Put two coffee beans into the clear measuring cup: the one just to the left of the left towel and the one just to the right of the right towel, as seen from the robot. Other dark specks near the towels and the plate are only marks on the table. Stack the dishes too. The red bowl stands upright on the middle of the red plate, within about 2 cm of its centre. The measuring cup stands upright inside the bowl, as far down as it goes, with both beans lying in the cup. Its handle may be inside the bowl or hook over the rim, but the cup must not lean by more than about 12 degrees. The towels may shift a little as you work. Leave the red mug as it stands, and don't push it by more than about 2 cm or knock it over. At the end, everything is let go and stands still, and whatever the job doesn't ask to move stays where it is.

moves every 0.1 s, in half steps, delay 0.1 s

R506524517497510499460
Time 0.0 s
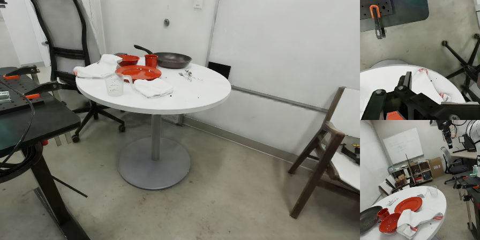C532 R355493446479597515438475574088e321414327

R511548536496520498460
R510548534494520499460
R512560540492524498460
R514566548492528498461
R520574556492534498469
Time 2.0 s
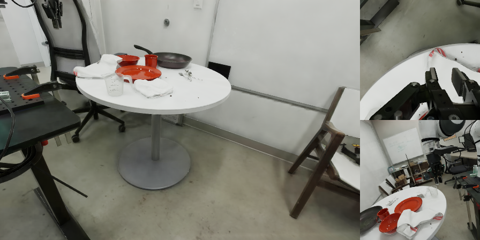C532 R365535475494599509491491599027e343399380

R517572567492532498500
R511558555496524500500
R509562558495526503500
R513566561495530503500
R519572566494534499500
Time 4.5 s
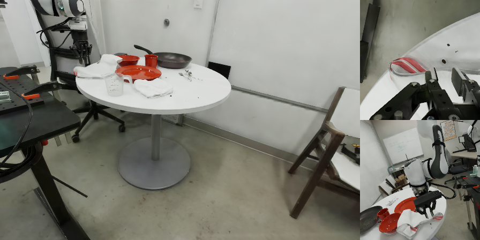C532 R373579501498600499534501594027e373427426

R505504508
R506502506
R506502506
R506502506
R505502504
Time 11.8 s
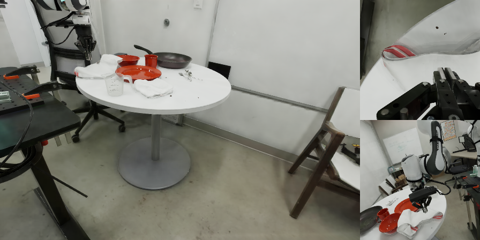C532 R381572501502600500538499593006e372422422

R528464429499502503495
R530464435
R538462430502504503495
R529464445
R535462444
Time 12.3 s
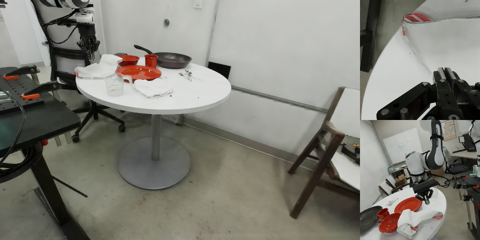C532 R391569488501600498539501592006e374417415

R537460440503502501495
R545460433
R532462446
R537464443504504500495
R540464441
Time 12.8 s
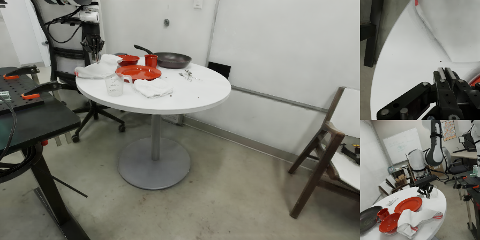C532 R400567478500600498541502591006e376414408

R548464431
R536468446
R540468443502504499495
R542470440
R549472432
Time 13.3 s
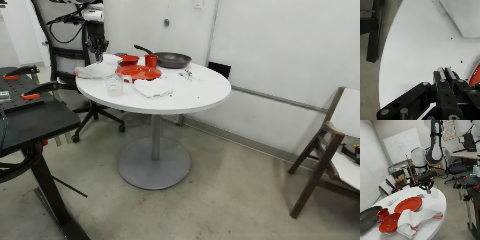C532 R409565468500600498543502590006e377411402

R537474447
R539476446504502500495
R541478442
R549480432504504500495
R537480447
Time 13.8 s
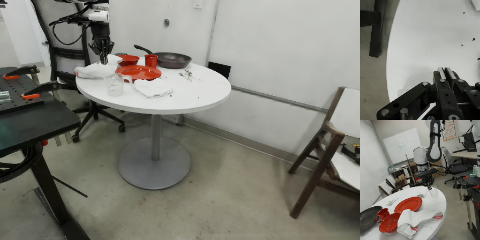C532 R418564457500600498544502590005e378410398

R537484447
R533486452
R534488454502502499495
R533488455
R524488468
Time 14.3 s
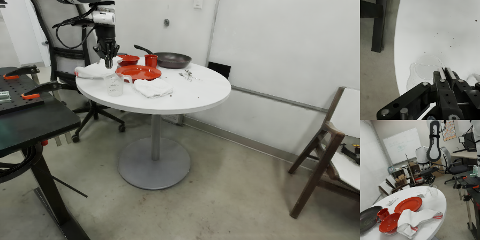C532 R427565447500600498546502589005e380409395

R518492476
R512496482
R509500485
R508502487
R510504489
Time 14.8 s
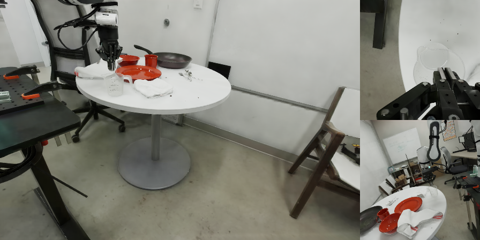C532 R431566442500600498546502589005e382410393

R510504489
R511502491
R509500492
R507498496
R504496500
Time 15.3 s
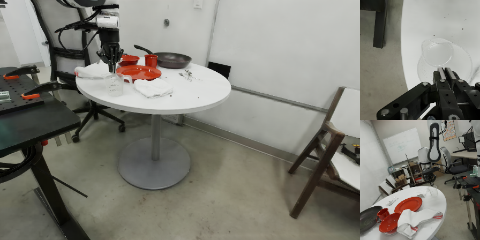C532 R432567439500600498546502589005e383410393

R502494503
R500492504
R500492504
R500492504
R499492503
R499492503
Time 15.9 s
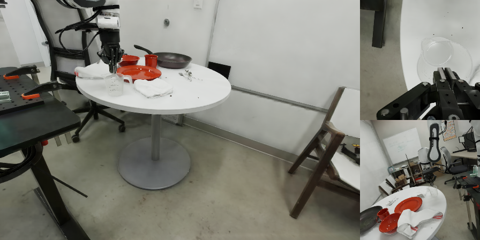C532 R433568439500600499546501589005e384411393

R498492501
R498494501
R498494501
R497496499
R496498498
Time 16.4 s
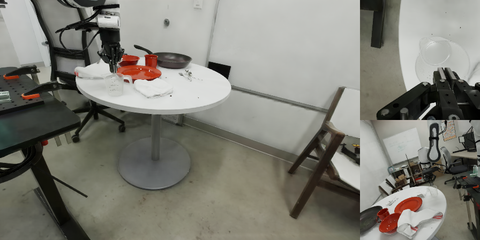C532 R433567440500600500546500589005e383410393

R495500496
R495500496
R498500497
hold
hold
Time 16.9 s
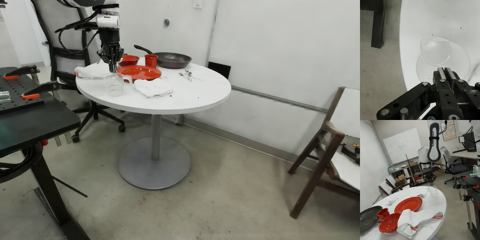C532 R433567439500600499546500589005e384411393

hold
R498516504
R494532509
R497556509
R498578511
R502586511
R509586511
R515570512
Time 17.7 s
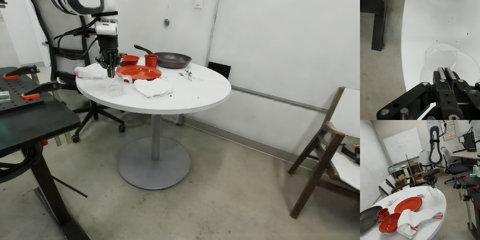C532 R430574439499600500545501589005e387414396

R518556512
R518540512
R516530514
R515522512500502496514
R514518510500502496507
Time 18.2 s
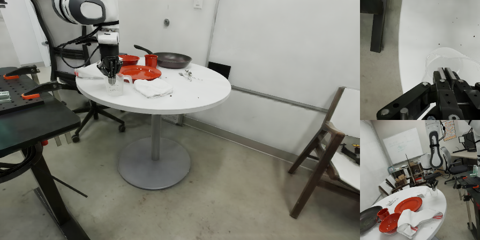C532 R431580439498600500545501589006e391418400

R514516510500502496506
R513516508
R510502508
R506486506
R505450504
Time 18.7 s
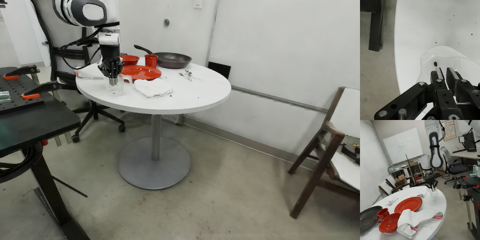C532 R432581440500600500546500589012e391418400

R503418501
R505380497
R505352492498504501500
R526368488
R545396485499504503500
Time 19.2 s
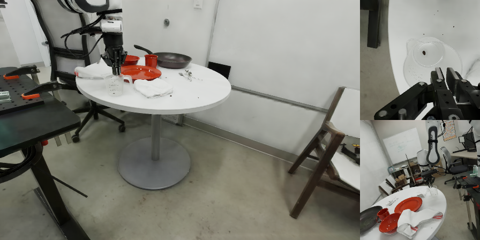C532 R437565443502600500548499588012e385413396

R556430483
R569468489499502506515
R578494495500502507515
R584510501500502507512
R589526504500504507500
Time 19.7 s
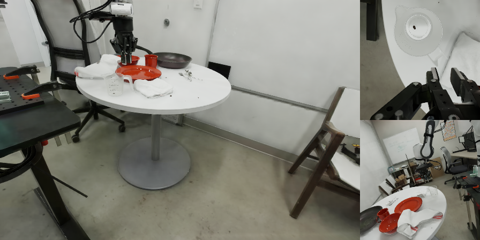C532 R449556442504600500551498586025e382409391

R590538506500504507500
R589542509500502507500
R591544508500502507500
R591544508501502509500
R591542508501502509500
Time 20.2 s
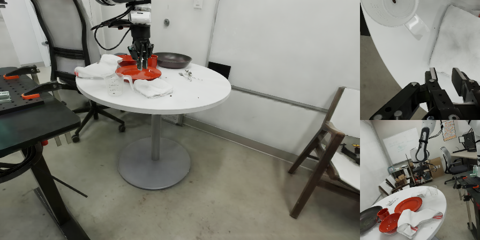C532 R465562443504600499554499584027e393417395

R592542510501502509500
R593544511502502506500
R593544511502502506500
R588550510502502506500
R578552509503502508500
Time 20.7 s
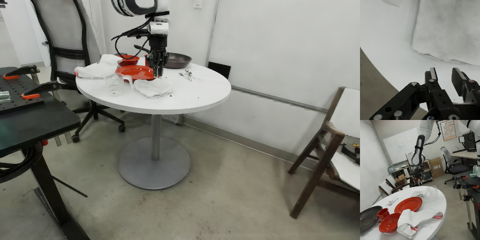C532 R482569443504600499557499582027e403428398

R568550509503500508500
R558544508503500508500
R540532507503500508500
R530526507503498508500
R522522505503498508500
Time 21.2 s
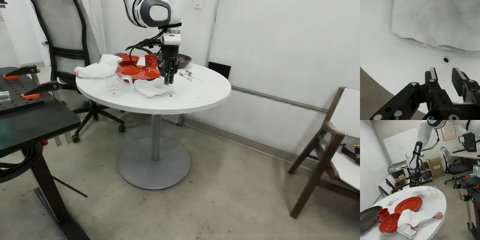C532 R494577444503600498558500581027e410439400

R517520504503498508500
R514520503503498508500
R513518501504498507500
R510518501504498507500
R509516499504498507500
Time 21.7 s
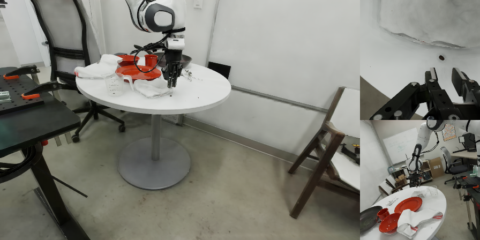C532 R497581445503600498558500581027e412444401

R509514499503498508500
R506510498503498508500
R502506499503498508500
R499502498504498507500
R496500498504498507500
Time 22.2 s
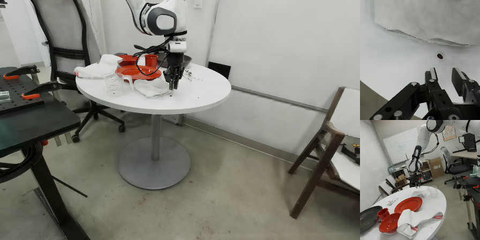C532 R499583445503600498558500581027e414446402

R496498498504498507500
R496498498504498507500
R496498498502498506500
hold
R497500502
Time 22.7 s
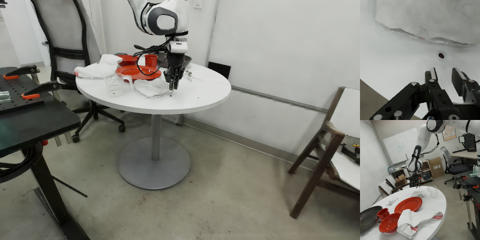C532 R499583444501600499558500582027e414447401

R496500505
R498502504
hold
hold
hold
